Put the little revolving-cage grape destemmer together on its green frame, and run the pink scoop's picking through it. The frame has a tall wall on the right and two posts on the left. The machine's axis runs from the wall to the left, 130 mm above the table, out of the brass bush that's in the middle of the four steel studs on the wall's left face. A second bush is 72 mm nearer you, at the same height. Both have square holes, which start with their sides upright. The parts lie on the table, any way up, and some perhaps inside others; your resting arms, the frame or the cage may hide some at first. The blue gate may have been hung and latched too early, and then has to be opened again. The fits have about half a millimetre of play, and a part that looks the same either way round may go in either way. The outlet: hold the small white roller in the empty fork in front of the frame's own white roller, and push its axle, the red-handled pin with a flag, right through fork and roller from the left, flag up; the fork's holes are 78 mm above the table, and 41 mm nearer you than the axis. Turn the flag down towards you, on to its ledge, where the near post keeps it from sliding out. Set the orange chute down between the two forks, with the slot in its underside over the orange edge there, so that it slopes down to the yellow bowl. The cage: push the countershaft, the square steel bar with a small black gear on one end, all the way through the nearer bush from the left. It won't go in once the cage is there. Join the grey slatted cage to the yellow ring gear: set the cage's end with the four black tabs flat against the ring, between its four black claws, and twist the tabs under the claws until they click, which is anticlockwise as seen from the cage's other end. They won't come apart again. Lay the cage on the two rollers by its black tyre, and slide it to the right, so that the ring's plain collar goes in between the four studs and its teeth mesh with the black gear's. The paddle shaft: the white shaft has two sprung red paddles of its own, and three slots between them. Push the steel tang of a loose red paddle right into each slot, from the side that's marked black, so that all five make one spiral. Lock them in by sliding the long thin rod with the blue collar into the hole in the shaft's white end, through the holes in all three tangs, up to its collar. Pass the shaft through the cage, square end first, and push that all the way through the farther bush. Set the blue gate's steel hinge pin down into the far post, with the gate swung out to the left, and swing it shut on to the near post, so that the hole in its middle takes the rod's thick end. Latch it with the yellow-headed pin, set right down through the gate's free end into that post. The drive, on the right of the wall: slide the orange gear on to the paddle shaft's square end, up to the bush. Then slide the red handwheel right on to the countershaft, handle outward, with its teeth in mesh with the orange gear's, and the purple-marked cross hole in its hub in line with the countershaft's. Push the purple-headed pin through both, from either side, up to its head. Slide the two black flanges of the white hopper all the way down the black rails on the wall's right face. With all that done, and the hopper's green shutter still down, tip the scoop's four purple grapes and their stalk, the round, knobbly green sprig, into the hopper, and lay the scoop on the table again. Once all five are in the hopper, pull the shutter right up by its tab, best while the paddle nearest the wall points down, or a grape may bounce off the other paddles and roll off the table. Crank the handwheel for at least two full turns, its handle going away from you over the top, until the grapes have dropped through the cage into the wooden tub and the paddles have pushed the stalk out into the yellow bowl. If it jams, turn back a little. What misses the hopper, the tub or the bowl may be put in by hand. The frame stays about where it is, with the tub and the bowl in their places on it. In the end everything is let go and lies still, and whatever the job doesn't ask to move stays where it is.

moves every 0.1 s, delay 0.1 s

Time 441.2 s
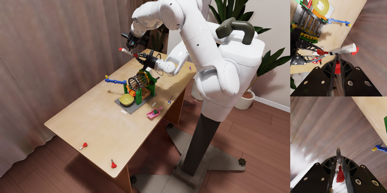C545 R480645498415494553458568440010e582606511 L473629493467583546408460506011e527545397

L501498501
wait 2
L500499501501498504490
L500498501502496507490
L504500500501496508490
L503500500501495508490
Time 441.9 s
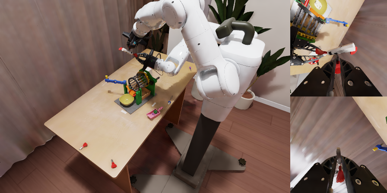C545 R480645498415493553457567440010e582606511 L473628493460579546411454501011e529544398

L503501501501495508490
L502501500501496509490
L503500500501496509490
L503500500501495508490
L503500501501498504490
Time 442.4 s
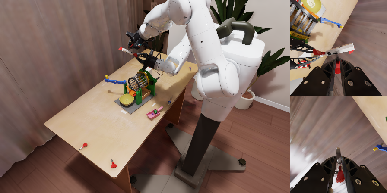C545 R480645498415493553457567440010e582606511 L473628493442569542421439490011e535543401

L502501501
hold
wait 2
L499500499499499500490
L498500498498497501490
L498503498
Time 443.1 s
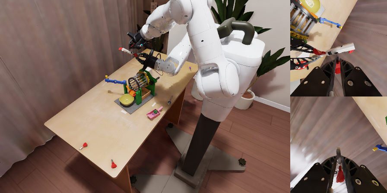C545 R480645498415493553457567440010e582606511 L473628493441569541422439490011e536543402

L498506497
L498505496
L498505495
L497506495e492502496
L497506495e492502496
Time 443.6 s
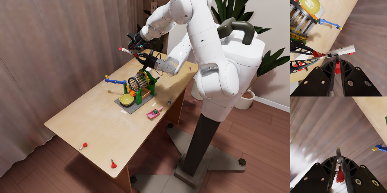C545 R480645498415494552458568440010e582606511 L472630492440569541422438490011e535543402

L500500500500500500490
L500500500
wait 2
L499502498
L498505496
L497506495
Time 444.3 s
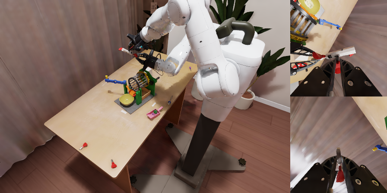C545 R480645498415494553457568440010e583606511 L472630492440568541422438490011e534544402

L496507494
L497505496
L498504496
L500500500500500500490
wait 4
L499503498
L498505496
L498505496
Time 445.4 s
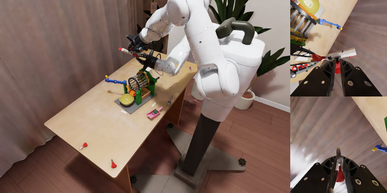C545 R480645498415494553458568440010e583606511 L472631492440568543422438489011e533544401

L498505496
L500500500500500500490
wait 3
L500501500500500500540
L500501500500500500540
R500502500 L507492494500500500540
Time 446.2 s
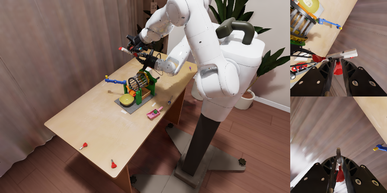C545 R480644498415493553457567440010e582606511 L472631492440568543422438489039e534543399

R501504500 L514484489500500500535
R500503500 L515481482499501500522
R500503500 L513485476498502499509
R501502500 L500499473496502499500
L489511473495503499500
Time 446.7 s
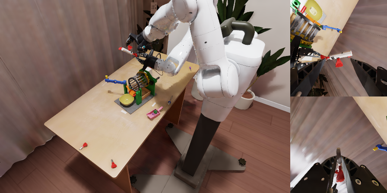C545 R480645498415493553457567440010e582606511 L477626482442570542422438493074e536538392

L484518472495503498500
L490512482497501498500
L490513482497501499500e488503490
L488516477495503499500e486504488
L485521471494503497500
